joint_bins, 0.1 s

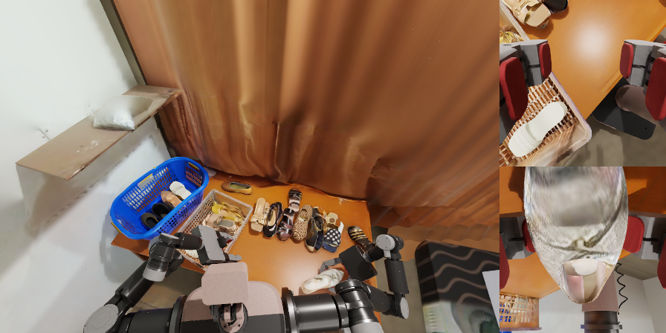R joints -99 43 -61 106 89 -119 -92, 178 -457 26, -12 56 -82, -98 -20 1, 51. L joints -161 -117 144 -117 -60 126 -47, 288 14 289, 22 -40 -89, -94 -33 -9, 82. Camera -85 -70 1268, 67 -2 -74, -7 -100 -4

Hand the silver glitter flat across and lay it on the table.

128 128 128 128 128 128 128 118 128 128 128 128 128 128 128 194
